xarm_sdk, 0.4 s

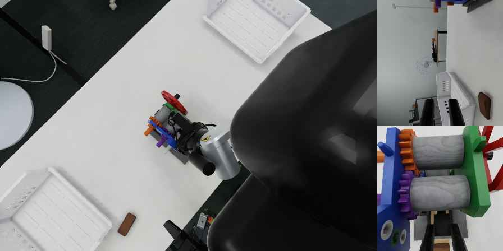R 255 3 145, 51 -1 -86, 0 -100 1, 24. L 100 263 183, 98 0 -17, -17 0 -98, 20. Camera 170 86 932, 13 -14 -98, -75 -66 0
right.set_servo_cartesian([255.4, 3.1, 145.4, 179.5, -30.4, 0.0])
right.set_gripper_position(220)
left.set_servo_cartesian([100.0, 263.5, 183.2, -100.0, 0.1, -89.9])
left.set_gripper_position(188)

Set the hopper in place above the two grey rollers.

right.set_servo_cartesian([256.0, 1.4, 144.3, 179.0, -30.5, 0.0])
right.set_gripper_position(360)
left.set_servo_cartesian([99.9, 263.6, 183.1, -100.0, 0.1, -89.9])
left.set_gripper_position(184)
